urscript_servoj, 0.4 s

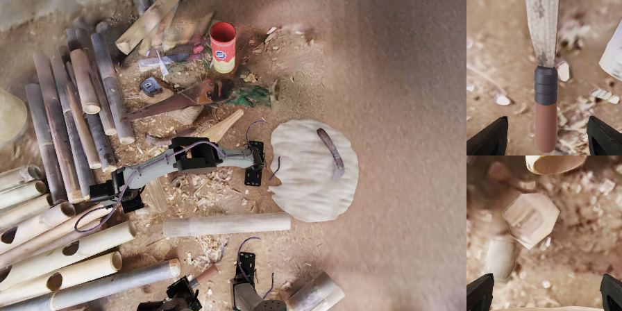R joints 22 129 106 -48 0 -5, 476 -30 70, 30 13 -94, 46 -89 2, 78. L joints 10 75 49 -64 0 -28, 195 266 93, 0 0 -100, 62 -78 0, 57. Camera 68 -5 940, 3 -26 -96, -99 -11 0
servoj([0.3908, 2.2566, 1.8530, -0.8316, -0.0075, -0.0849]) # right
rq_move(33) # right
servoj([0.1816, 1.3161, 0.8506, -1.1087, -0.0020, -0.4944]) # left
rq_move(92) # left

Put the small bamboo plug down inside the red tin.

servoj([0.4063, 2.2612, 1.8764, -0.7845, -0.0453, -0.0907]) # right
rq_move(31) # right
rq_move(94) # left
